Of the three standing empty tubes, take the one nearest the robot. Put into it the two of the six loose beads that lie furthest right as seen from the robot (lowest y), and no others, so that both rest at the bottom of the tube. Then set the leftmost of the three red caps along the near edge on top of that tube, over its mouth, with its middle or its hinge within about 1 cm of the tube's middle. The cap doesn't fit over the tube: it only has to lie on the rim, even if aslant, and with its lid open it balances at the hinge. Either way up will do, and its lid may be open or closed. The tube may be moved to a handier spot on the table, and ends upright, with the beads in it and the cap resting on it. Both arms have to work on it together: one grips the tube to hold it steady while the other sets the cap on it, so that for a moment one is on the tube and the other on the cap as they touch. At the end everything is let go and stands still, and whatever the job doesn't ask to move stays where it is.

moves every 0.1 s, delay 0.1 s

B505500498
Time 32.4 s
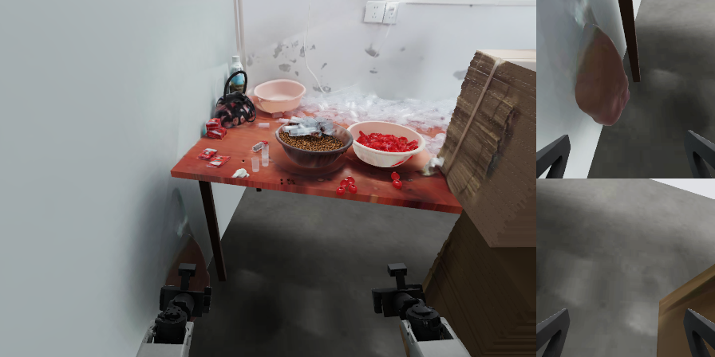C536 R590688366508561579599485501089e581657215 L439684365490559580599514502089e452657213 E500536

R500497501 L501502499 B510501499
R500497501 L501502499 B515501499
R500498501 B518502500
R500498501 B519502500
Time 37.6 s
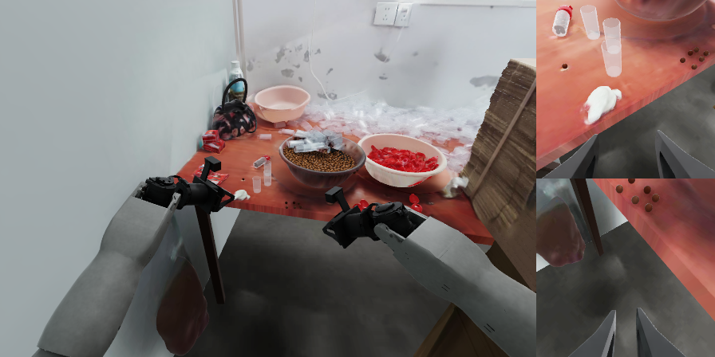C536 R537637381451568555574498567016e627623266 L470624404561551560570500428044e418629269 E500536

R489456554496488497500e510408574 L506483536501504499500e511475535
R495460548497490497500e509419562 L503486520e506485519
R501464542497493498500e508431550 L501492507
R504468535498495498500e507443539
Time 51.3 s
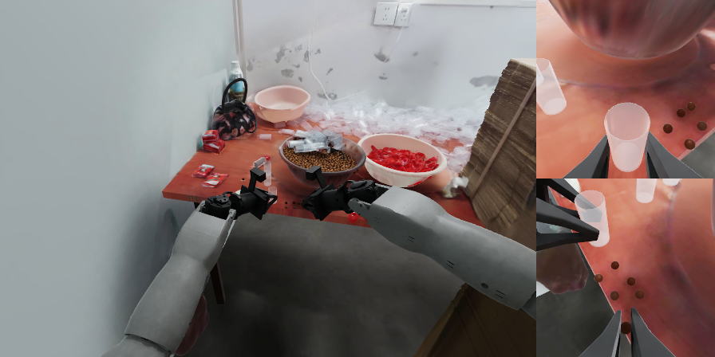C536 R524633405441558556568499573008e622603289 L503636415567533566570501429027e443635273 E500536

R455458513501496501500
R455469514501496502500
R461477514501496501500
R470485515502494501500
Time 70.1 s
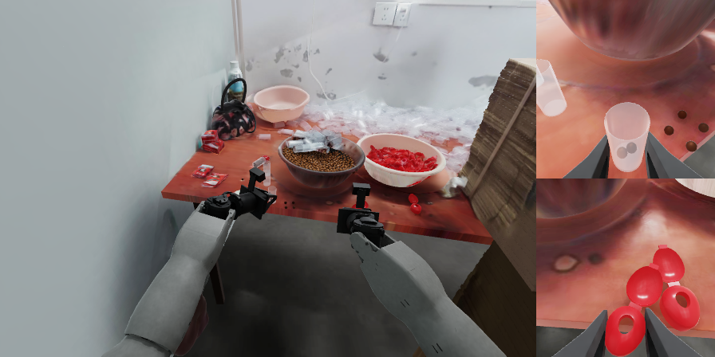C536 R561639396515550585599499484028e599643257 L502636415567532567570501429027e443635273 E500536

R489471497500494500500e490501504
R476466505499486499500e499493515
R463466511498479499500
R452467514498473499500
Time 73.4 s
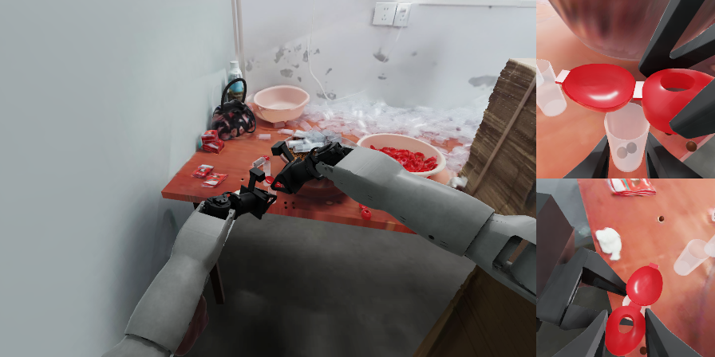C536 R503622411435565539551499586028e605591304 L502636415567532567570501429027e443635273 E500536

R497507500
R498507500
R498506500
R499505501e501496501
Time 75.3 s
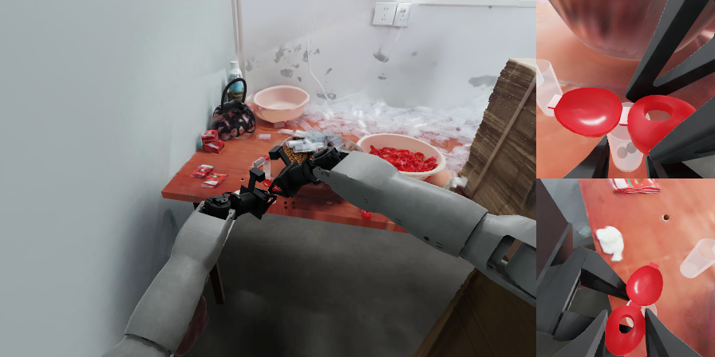C536 R501625411434564539550499586028e604591305 L502636415567532567570501429027e443635273 E500536

R502501500
R502503500
R501502500
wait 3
R502500501
R502500502
R503501502
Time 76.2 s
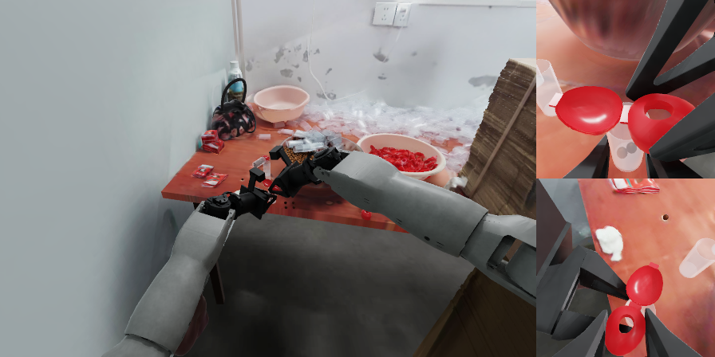C536 R501625411434564539550500586028e604591305 L502636415567532567570501429027e443635273 E500536

R503503501
R502502501
R501502501
R501502500
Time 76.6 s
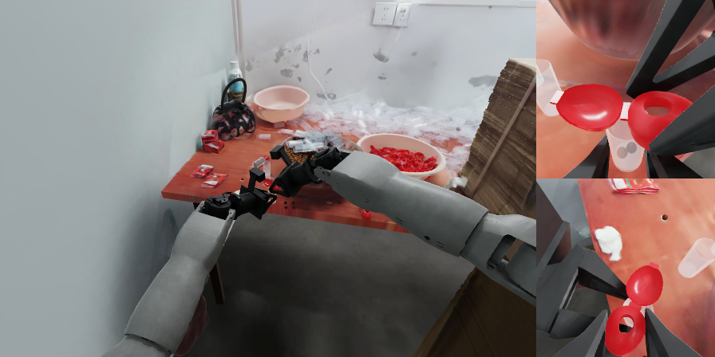C536 R501625411433564539550500587028e604591305 L502636415567532567570501429027e443635273 E500536

R501502500
R501502500
R501502500
R501502500
hold
R501502500
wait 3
R501500500500500500514
R501499500500500500511
R500497499500500501507
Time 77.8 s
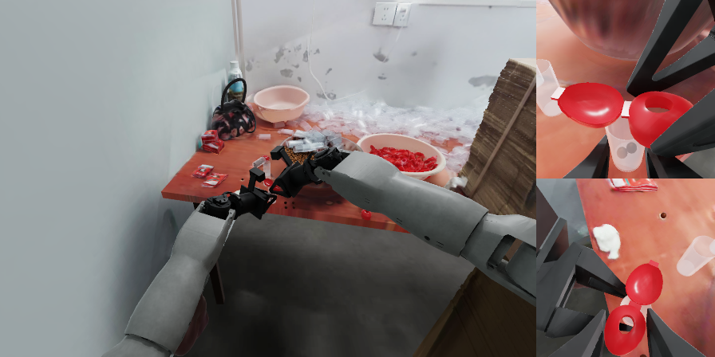C536 R502626412434564539551499586035e604591305 L502636415567532567570501429027e443635273 E500536

R497494499
R497492498 L500499500500500500519
R497490498 L500500500500500500519
R498488499 L500499500500500500514
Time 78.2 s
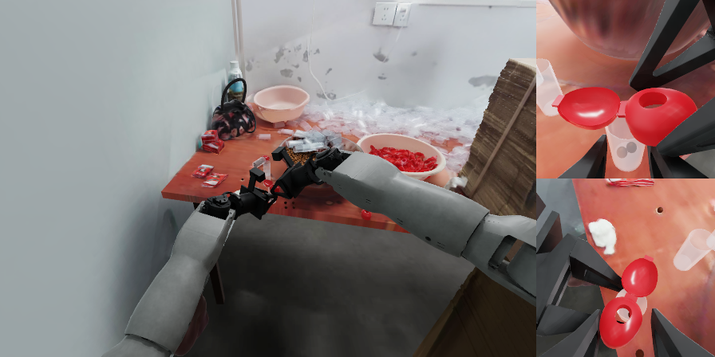C536 R503627412435565540551499586039e605591304 L502636415567532567570501429037e443635273 E500536

R497486499e504491503 L500498500
R500481497500499502507e507489502 L496497496
R503476497501498502507 L492496492
R506473495502499502505 L488495488
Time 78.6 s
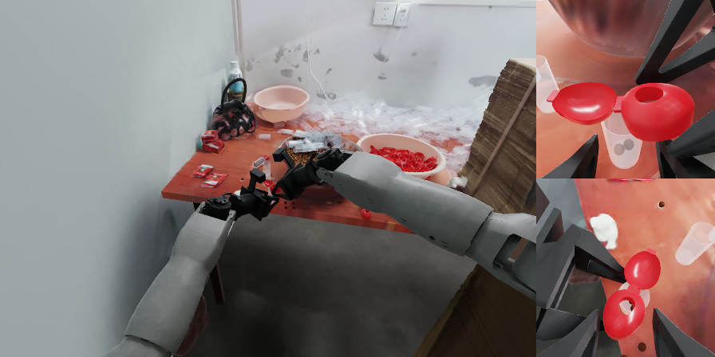C536 R504626411436566539552500586043e607590304 L503637414567533566570500429045e442636273 E500536

R508474494 L482495488
R511476487503504506500 L478492485
R514478482506509509500 L478489482
R516484475506511510500 L477485479
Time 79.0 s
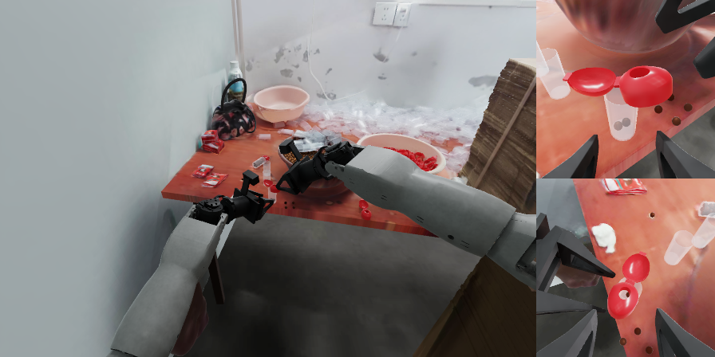C536 R509616408435562545556498583045e614590301 L497634408567533566570500429045e438638268 E500536

R518497472504510509500 L474484478
R511498477503506507500e524513478 L479487482
R506494484503504506500e517505485 L484491487
R502485494503502504500 L493494494
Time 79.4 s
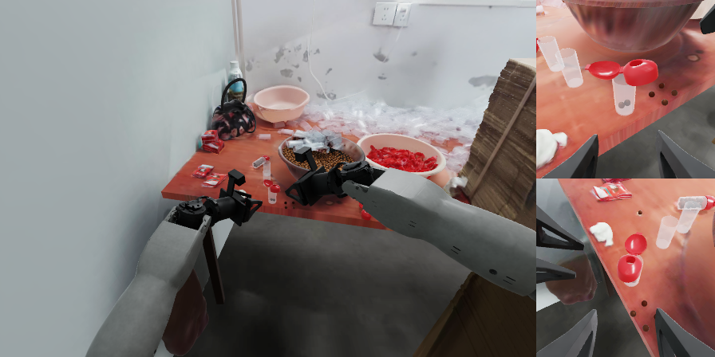C536 R516618399438554556567499575045e624597291 L489629401567533567570501429045e431639262 E500536

R499485499502500503500 L497498498
R496489499 L500498500
R495490500 L500497500
R495490500 L500497500
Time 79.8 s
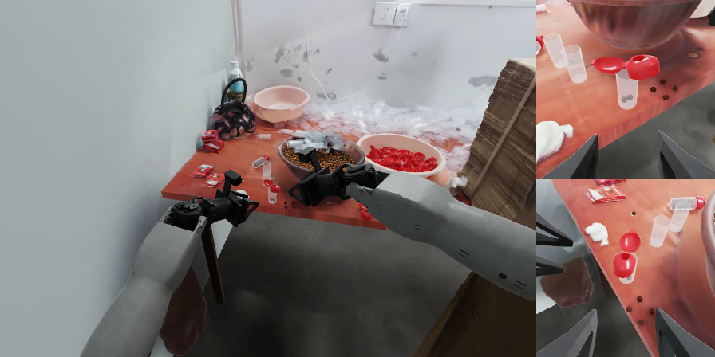C536 R517617399439553559568499573045e626597290 L487628400567533567571501429045e429639261 E500536

R495490499 L500498500
R497491500 L500498500
R498493500 L500498500
R498496500
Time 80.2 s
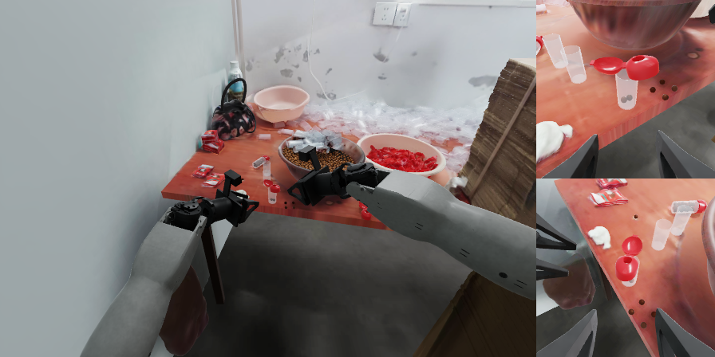C536 R516615399437552558568499574045e626597290 L487628400567533567570501429045e429639261 E500536

hold
hold
hold
hold
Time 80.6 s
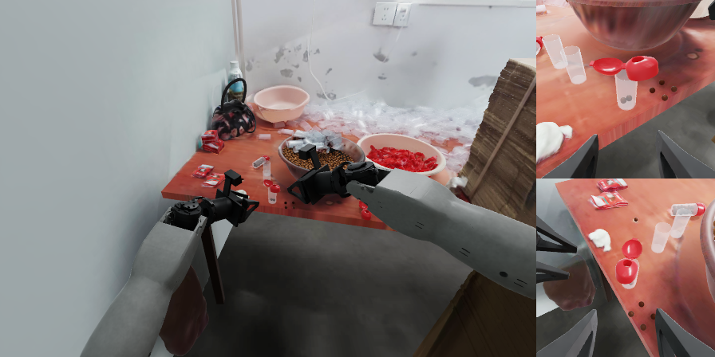C536 R516614399437551558568499574045e626597290 L487628400567533567570501429045e429639261 E500536

hold
hold
hold
hold
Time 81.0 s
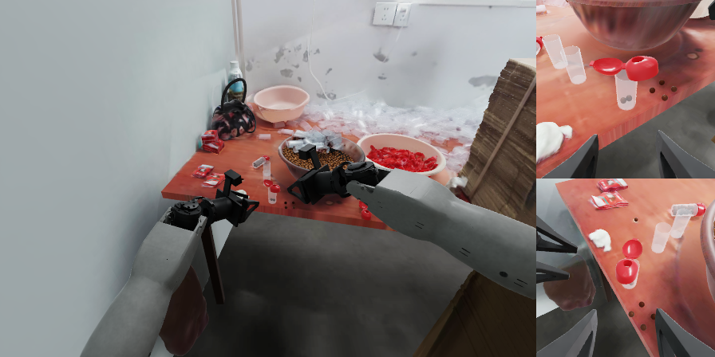C536 R516614399437551558568499574045e626597290 L487628400567533567570501429045e429639261 E500536

hold
hold
hold
hold
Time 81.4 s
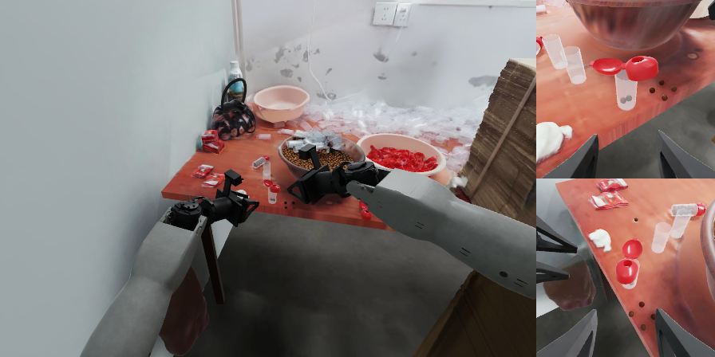C536 R516614399437551558568499574045e626597290 L487628400567533567570501429045e429639261 E500536

hold
hold
hold
hold
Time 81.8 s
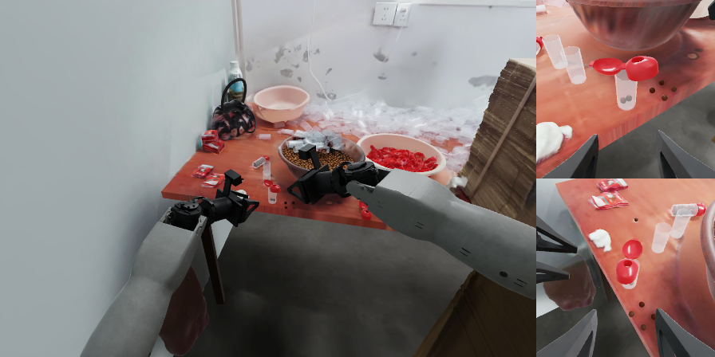C536 R516614399437551558568499574045e626597290 L487628400567533567570501429045e429639261 E500536

done
